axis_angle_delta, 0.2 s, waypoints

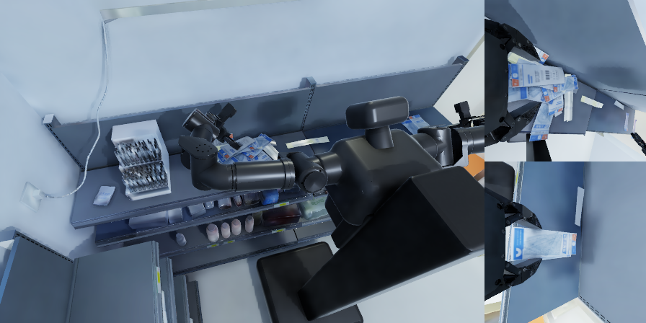R 293 -683 69, 63 3 -78, 6 -100 2, 76. L 434 352 115, 21 -54 -81, -93 -37 1, 103. Camera -367 512 1027, 59 -14 -80, -23 -97 0

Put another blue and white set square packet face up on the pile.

right position: 0.0 0.1 0.0; rotation: -0.76 -0.56 -0.31 0.4; gripper: 6.3
left position: 0.4 0.1 -0.4; rotation: 0.99 -0.10 0.08 0.1; gripper: 8.6
